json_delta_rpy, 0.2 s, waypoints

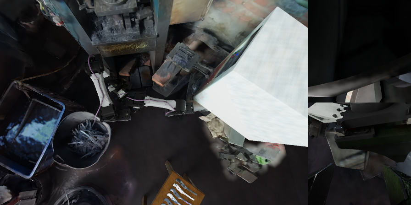R 234 218 201, 82 52 -24, 56 -82 13, 87. L 312 183 197, -6 -43 -90, 85 45 -27, 39. Camera -92 -2 1323, 18 -6 -98, -10 -99 4

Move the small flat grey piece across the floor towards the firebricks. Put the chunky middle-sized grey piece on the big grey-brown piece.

{"right": {"position": {"x": 0.2, "y": -5.5, "z": -4.1}, "rotation": {"roll": 1.0, "pitch": -0.6, "yaw": -1.0}}, "left": {"position": {"x": 1.1, "y": 2.5, "z": 2.1}, "rotation": {"roll": 0.9, "pitch": -1.0, "yaw": -1.0}, "grip": 0.45}}
